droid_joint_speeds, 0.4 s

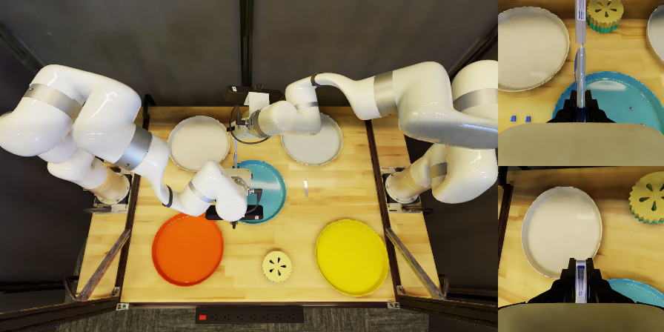R joints -10 13 -66 -32 27 100, 137 74 208, 32 42 -85, 19 -91 -38, 10. L joints -13 12 -58 43 63 50, 28 79 135, 61 0 -79, 0 -100 -1, 10. Camera -306 39 1015, 37 -1 -93, 0 -100 0

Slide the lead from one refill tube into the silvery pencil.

[0.09, -0.01, -0.02, -0.50, 0.13, 0.39, 0.95, 0.00, 0.00, 0.00, 0.00, 0.00, 0.00, 0.96]
